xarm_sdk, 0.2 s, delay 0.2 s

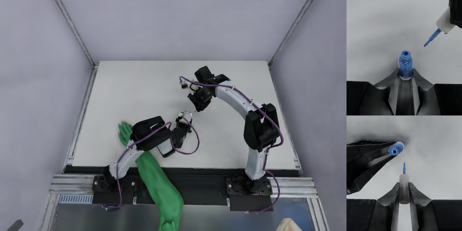R 357 -84 113, 20 35 -91, 81 -58 -4, 16. L 355 -37 24, 94 -33 -4, -33 -94 0, 20. Camera -164 13 945, 50 3 -87, 2 -100 -2
right.set_servo_cartesian([357.5, -83.8, 112.8, -177.2, -24.0, 53.2])
right.set_gripper_position(150)
left.set_servo_cartesian([354.6, -36.9, 24.1, -175.5, -87.8, -23.8])
left.set_gripper_position(198)

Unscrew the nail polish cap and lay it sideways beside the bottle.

right.set_servo_cartesian([393.5, -113.9, 114.3, -176.0, -58.4, 59.3])
right.set_gripper_position(0)
left.set_gripper_position(0)
